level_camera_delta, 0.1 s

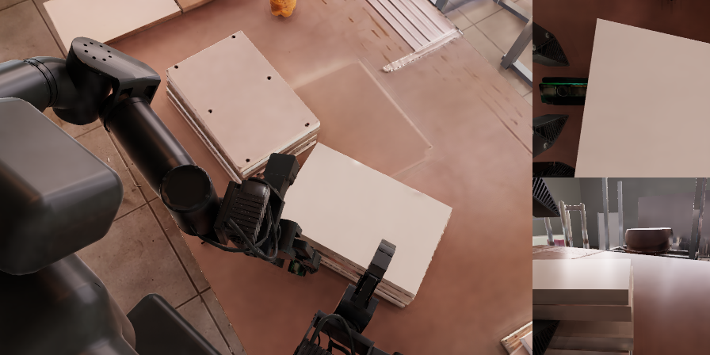R 209 871 265, 48 30 82, -15 95 -25, 103. L 58 920 260, 34 94 -6, 89 -34 -29, 57. Camera 978, 0 90 43, 100 0 0

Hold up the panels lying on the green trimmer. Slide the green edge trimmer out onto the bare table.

R501492501501500499501 L501499501501500499458
